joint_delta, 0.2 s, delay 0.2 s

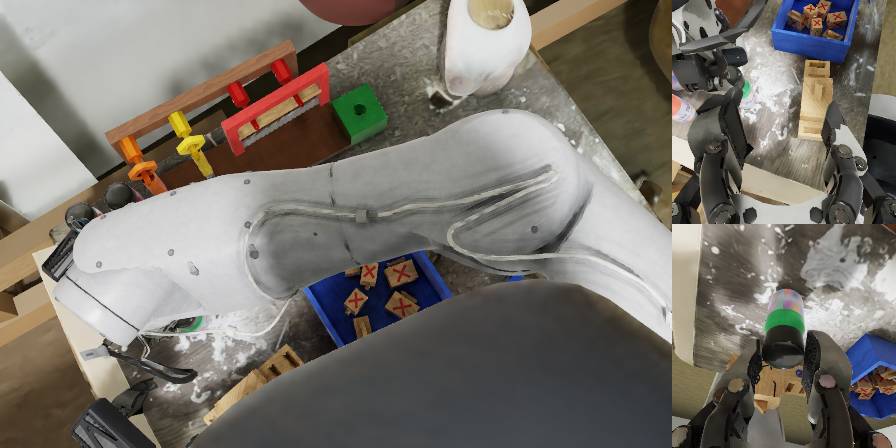R joints -4 -102 -19 -63 16 44 63, 340 130 97, -1 2 -100, 54 -84 -3, 34. L joints 20 -4 34 -127 53 1 17, 234 160 158, 42 -77 -47, -89 -45 -5, 62. Camera 181 7 1022, 19 -8 -98, -38 -92 0

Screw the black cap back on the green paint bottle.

R483494491513494489489466 L501501501501499498495501
